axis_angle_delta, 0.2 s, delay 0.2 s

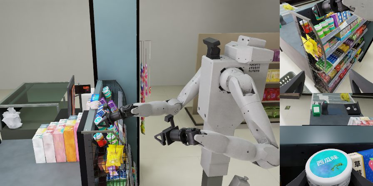R 846 84 129, 91 -13 -40, -11 -99 7, 48. L 519 403 200, 58 -74 -34, -79 -62 1, 65. Base. Camera 764 1516 846, -12 -93 -34, -99 12 0

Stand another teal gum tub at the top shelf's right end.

right position: -6.2 -0.2 2.0; rotation: -0.24 0.02 0.97 3.6; gripper: 4.1
left position: 0.0 0.0 0.0; rotation: 0.56 0.39 0.73 0.1; gripper: 6.6
